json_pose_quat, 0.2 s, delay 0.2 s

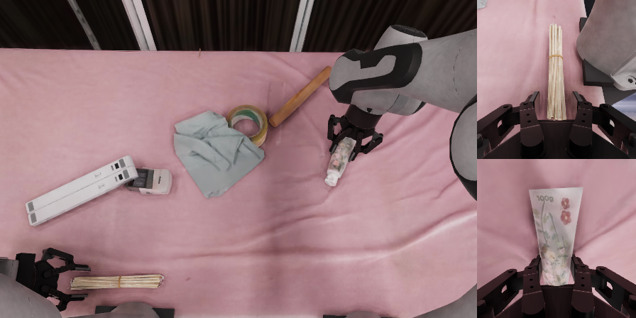R 445 -231 22, -40 16 -90, -38 -92 1, 38. L 107 374 26, 3 -67 -74, -100 -6 1, 46. Camera 88 31 871, 36 0 -93, 4 -100 1
{"right": {"position": [0.445, -0.231, 0.022], "rotation": [0.039, -0.957, 0.191, 0.216], "gripper": 0.038}, "left": {"position": [0.107, 0.374, 0.026], "rotation": [0.249, 0.679, -0.641, 0.258], "gripper": 0.046}}

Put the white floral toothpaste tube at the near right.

{"right": {"rotation": [0.040, -0.956, 0.192, 0.216], "gripper": 0.000}, "left": {"position": [0.107, 0.375, 0.025]}}
